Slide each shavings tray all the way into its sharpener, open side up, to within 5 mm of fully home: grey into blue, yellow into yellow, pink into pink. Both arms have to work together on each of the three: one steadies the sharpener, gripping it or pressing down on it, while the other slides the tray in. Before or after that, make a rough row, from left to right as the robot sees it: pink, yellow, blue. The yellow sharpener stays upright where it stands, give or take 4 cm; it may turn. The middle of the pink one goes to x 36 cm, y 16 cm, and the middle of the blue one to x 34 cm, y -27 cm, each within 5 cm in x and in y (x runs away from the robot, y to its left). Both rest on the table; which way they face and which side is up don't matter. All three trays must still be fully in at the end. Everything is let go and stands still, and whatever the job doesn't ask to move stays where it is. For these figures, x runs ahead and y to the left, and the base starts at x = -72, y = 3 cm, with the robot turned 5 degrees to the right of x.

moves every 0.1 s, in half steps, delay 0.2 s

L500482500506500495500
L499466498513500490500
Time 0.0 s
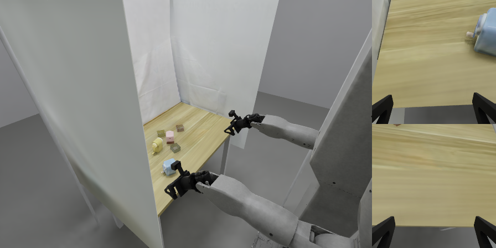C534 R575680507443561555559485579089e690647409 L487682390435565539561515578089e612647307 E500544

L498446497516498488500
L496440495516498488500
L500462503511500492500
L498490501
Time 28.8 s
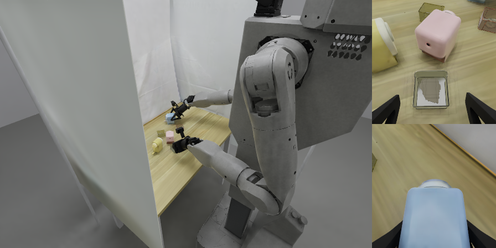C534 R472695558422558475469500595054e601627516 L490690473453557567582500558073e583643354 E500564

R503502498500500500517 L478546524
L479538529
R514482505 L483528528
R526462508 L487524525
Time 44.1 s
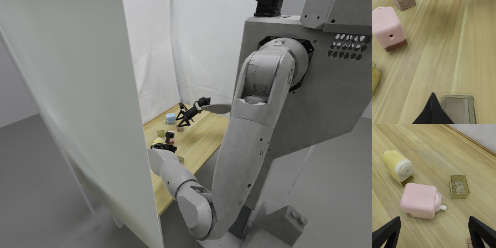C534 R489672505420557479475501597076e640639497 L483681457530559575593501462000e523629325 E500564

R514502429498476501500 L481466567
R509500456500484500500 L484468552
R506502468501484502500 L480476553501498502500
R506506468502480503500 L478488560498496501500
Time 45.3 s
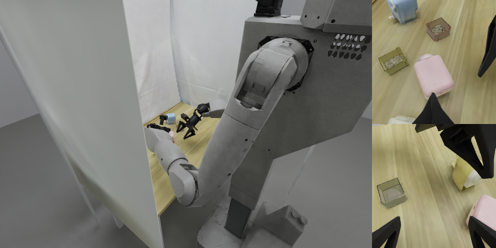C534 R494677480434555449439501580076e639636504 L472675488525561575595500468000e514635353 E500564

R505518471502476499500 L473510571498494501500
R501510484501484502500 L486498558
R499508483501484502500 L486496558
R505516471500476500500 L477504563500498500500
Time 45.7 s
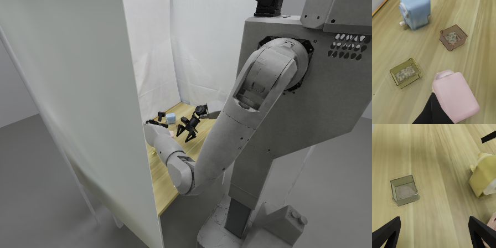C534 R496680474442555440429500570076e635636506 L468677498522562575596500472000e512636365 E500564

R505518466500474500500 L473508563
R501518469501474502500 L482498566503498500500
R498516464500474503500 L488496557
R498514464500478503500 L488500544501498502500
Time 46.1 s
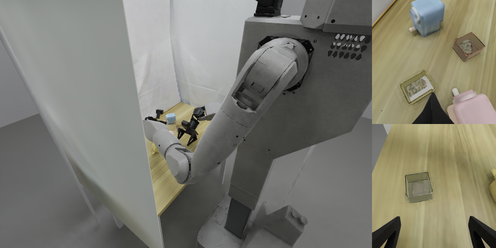C534 R498684469452555432418501558076e631635508 L463679509521563575597500474000e510635376 E500564

R495508481498488501500 L493500528
R495510486500492500500 L500496513
R494514489 L504496505
R496514485500494500500
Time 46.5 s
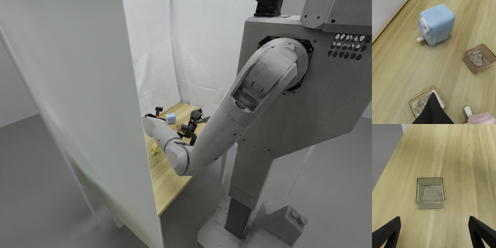C534 R498687463461554426411500547076e626635508 L461679516519562576597500475000e509634384 E500564

R497510482
R498510487500496500500 L504498502
R494508489
R496510491501496502500
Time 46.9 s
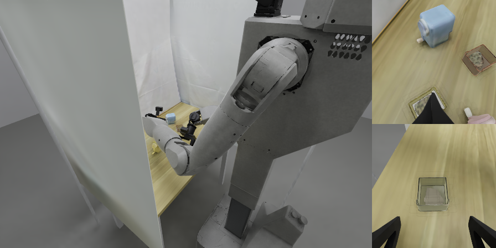C534 R498690460463554425410500544076e624636507 L461679516519562576597501475000e509634384 E500564

R496508491
R498502494
hold
hold
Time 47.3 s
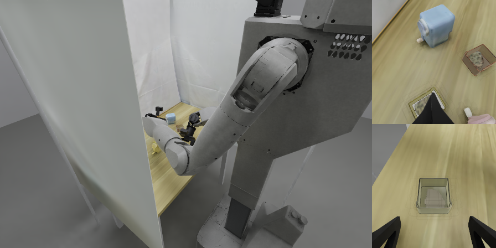C534 R497691459464555424410500543076e623636506 L461679516519562576597501475000e509634384 E500564

hold
R496518491498498501500
R492532483498496501500
R494530482
R493520480
R492518486
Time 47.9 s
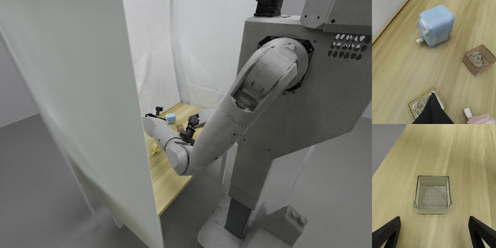C534 R497695457465554424409500541076e621637505 L461679516519562576597501475000e509634384 E500564

R493520488
R496516488500498500500
R497510492
R495508494
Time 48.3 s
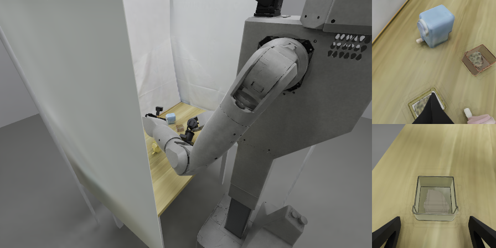C534 R496699454466554423409500541076e619638502 L461679516519562576597501475000e509634384 E500564

R494510495
R496512491
R496512491
R497506492
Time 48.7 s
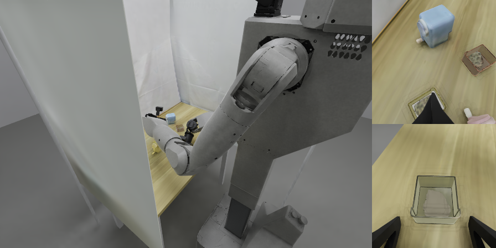C534 R495701453466554423408500540076e617638501 L461679516519562576597501475000e509634384 E500564

R498502497
hold
hold
hold
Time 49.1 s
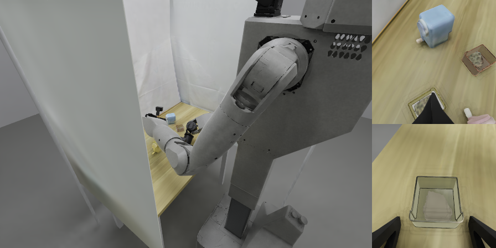C534 R495702452466554423408500540076e616639500 L461679516519562576597501475000e509634384 E500564

R499498498
R498498497
R499498498502500499466
R499498498502500499466
R499498498500500500480
R499498498500500500492
R499498498500500500492
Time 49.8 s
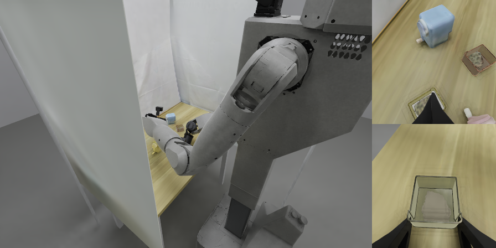C534 R495702452467554423408500540052e616639500 L461679516519562576597501475000e509634384 E500564

R500498500500500500492
R500488500
R500478500
R500464500
R501454502
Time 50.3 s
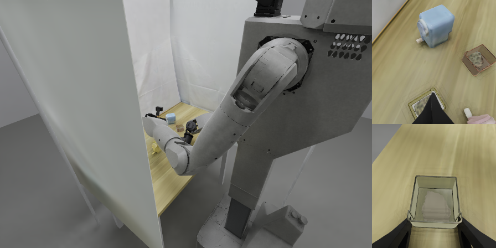C534 R494700451467554423408500540052e616639500 L461679516519562576597501475000e509634384 E500564

R502470509
R503490510
R505504506
R504504505
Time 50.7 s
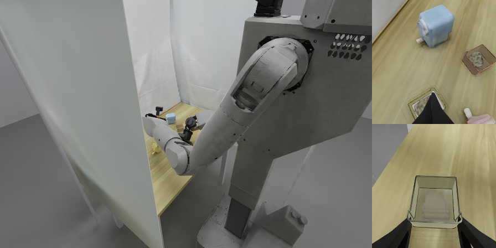C534 R493693450466554423408499540052e617638502 L461679516519562576597501475000e509634384 E500564

R504504505
R504504505
R504504505
R502502503
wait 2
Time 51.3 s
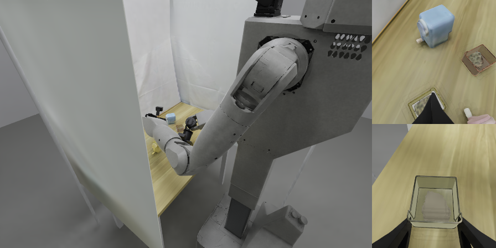C534 R493693451466554423408499540052e618638502 L461679516519562576597501475000e509634384 E500564

hold
R501488524500516500490
R500476550498532501490
R507472562498538501490
R515478559500536497490
R514476552499536498490
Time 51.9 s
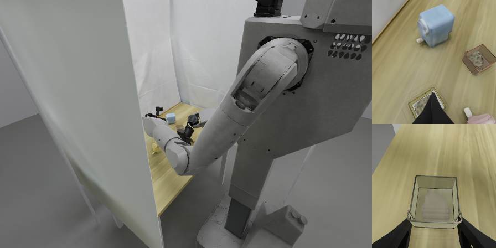C534 R492689460452554430417499556052e625638502 L461679516519562576597501475000e509634384 E500564

R510470550498536501490
R511472552500536500490
R511474552500536500490
R510474553500538500490
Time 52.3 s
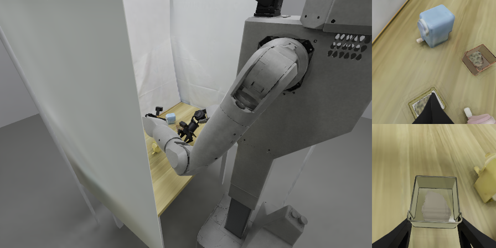C534 R493684471437554444433499574052e635638501 L461679516519562576597501475000e509634384 E500564

R510472553499536498490
R511480554497530500490
R507486562498528501490
R505490559500524500490
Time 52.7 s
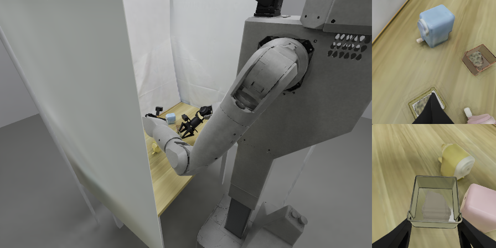C534 R494679484425554462455500589052e643639497 L461679516519562576597501475000e509634384 E500564

R505494559500520500490
R503496560498518501490
R505498569500520500490
R504500545500514500490
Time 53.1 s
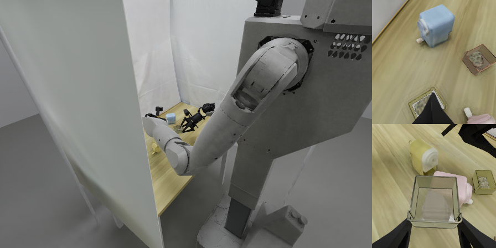C534 R496677498420554475471500596052e647639495 L461679516519562576597501475000e509634384 E500564

R503502540500512500490 L504498519
R501502552500516500490 L507498540500500497500
R504502572500520500490 L512494556
R502500549500514500490 L509488541
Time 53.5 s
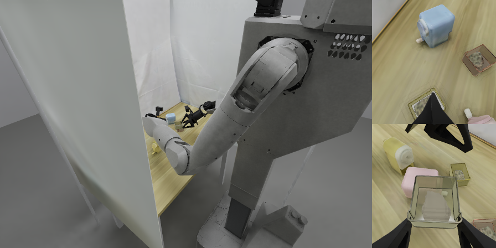C534 R497677510417554485481499598052e648639495 L461680518519562576597500475000e509634385 E500564

R503504543500510500490 L508490547503500500500
R501506552498512501490 L511496557
R503506573498516501490 L512494572503498500500
R500502550501510502490 L517488555
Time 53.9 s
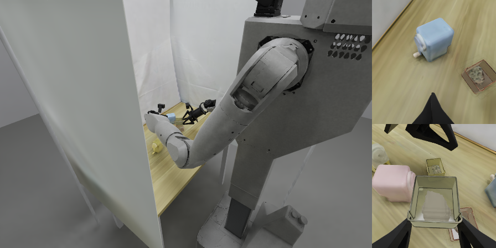C534 R498678521416554493492500600052e647639494 L464679526520561576597499475000e510633393 E500564

R497510542 L514486552
R497518550 L509494551
R502526572 L505498556503498500500
R500512553 L508490544
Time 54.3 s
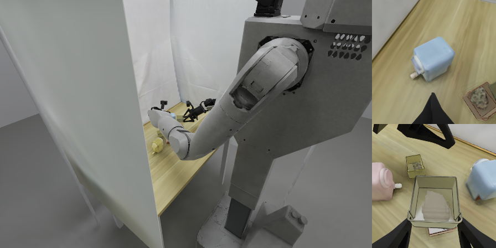C534 R498680532416554497497500600052e646639496 L467678538521560577597499475000e511631403 E500564

R500512553503498500490 L512490539
R498522554501494502490 L508494537
R502534569500494500490 L502496539
R503520550 L505494529
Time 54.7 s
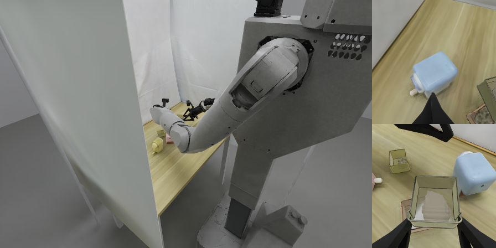C534 R498686543416554495495500600052e642637501 L469678546521559578597499475000e512628411 E500564

R500518550503496500490 L503492518
R495520546501492502490 L498498504
R500532556 L494498499
R495512536 L494500499
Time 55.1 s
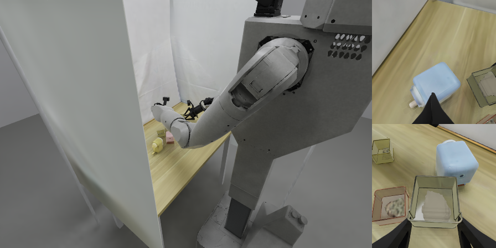C534 R500690553416554493492500600052e639635506 L470677550521559578597499475000e512627415 E500564

R490510523501496502490 L494500499
R489516516
R491522522
R490514517
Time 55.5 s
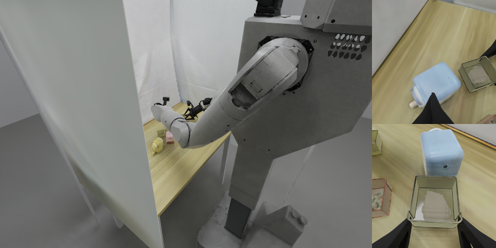C534 R500696560417554490489501599052e633634509 L470677551521559578597499475000e512626415 E500564

R489508508
R487508500501496502490
R488512497
R487512500 Le490498493
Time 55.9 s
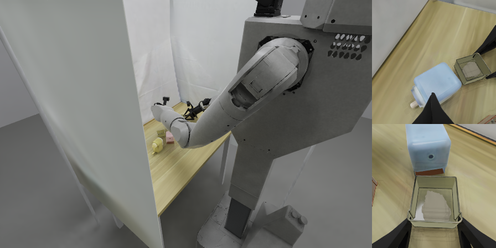C534 R499698564416554491489500599052e630634511 L470677551521559578597500475000e512626415 E500564

R486510498 Le490498493
R488506497 L498498497
R492502496 L496498498
R494498495
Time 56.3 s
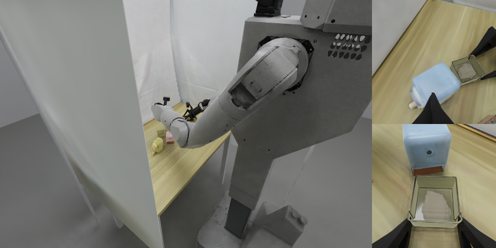C534 R498700564417554491489500599052e627634511 L470677551520559578597500475000e511626415 E500564

R495500496 L506502501
R495500496
R496498495
R498498497
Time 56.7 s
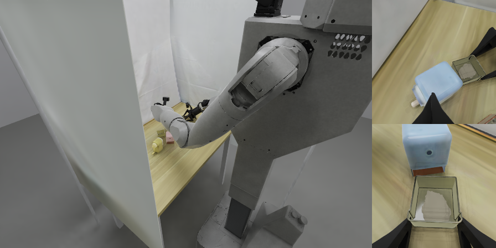C534 R497701564416554491489500599051e627634511 L470678550520559578597500475000e511626415 E500564

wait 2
L503510518
L505520529503500500500
L509518531
L517514530
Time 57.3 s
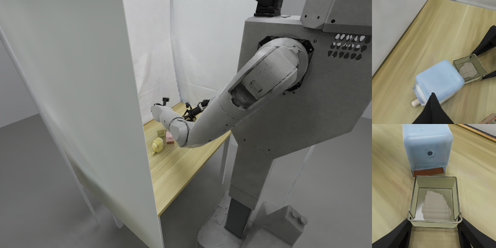C534 R497701564416554490488500599052e627634511 L468680551520559578597500475000e511625416 E500564

L513514523
L506514518
L506508511
L505508506
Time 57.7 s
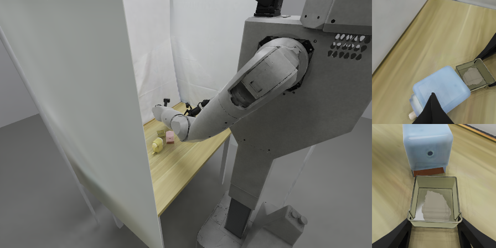C534 R497701564416554490488500599051e627634511 L470684556520558579597500475000e512623422 E500564

L505510504
L505508504
L504512502
L504518499e494496499
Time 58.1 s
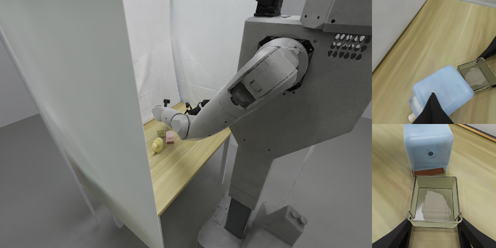C534 R497701564416554490488500599051e627634511 L470685556520558579597500475000e512622424 E500564

L507516500e493498498
L502514496
L498514491
L498512491
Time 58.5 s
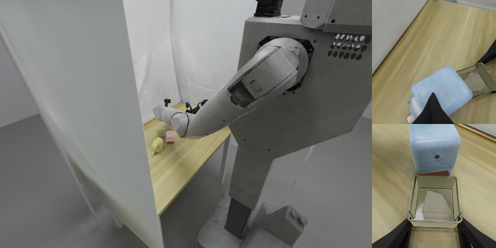C534 R497700564416554490488500599051e626634511 L471685558521556580597501475000e512621424 E500564

L498512491
L498512491
L500512493
L500512493
L500510493
L498510494
L498510494
R495504504 L499508496
R493506508 L499508496
R490506510 L498510494
R488502507 L498510494
R486500501 L498510494
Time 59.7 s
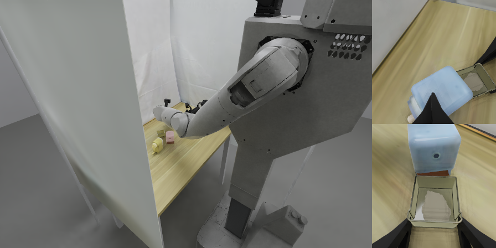C534 R496701564416554490488500599051e625634511 L471685558521556580597501474000e511621424 E500564

R485498496 L499510496
R486500495 L499508496
R486500498 L498508494
R486500498 L499508496
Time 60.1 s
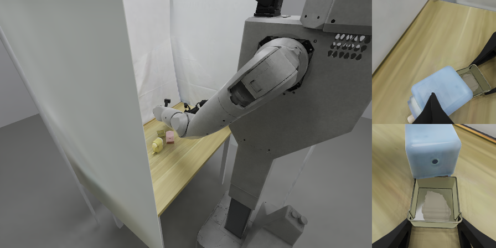C534 R493701564416554490488500599051e623634511 L471685558521556580597501474000e511621424 E500564

R486500498 L499508496
R492500493499498498490 L501510494
R497500490 L498508494
R501498494 L500510493
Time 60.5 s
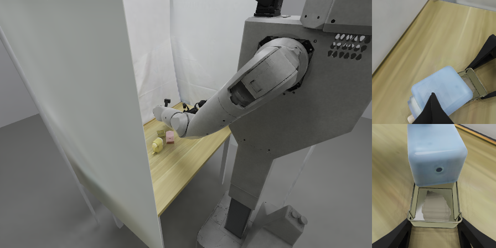C534 R491701563416554489487500599051e621634511 L471685558521556580597501474000e511621424 E500564

R496500498500492500490 L501510494
R490500500501486502490 L499508496
R485498504500486500490 L502508496
R483496508500488500490 L502508496
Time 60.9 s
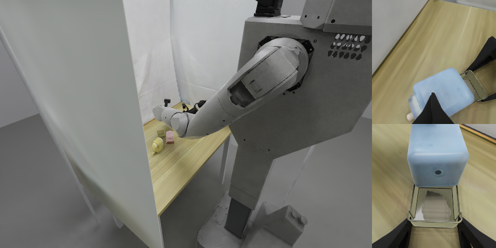C534 R490702562417554487484500599051e620633511 L471685558521557580597501474000e511621424 E500564

R482496506500488500490 L502510496
R485498506500488500490 L502510496
R486496505500492500490 L502508496
R486498505500492500490 L502508496
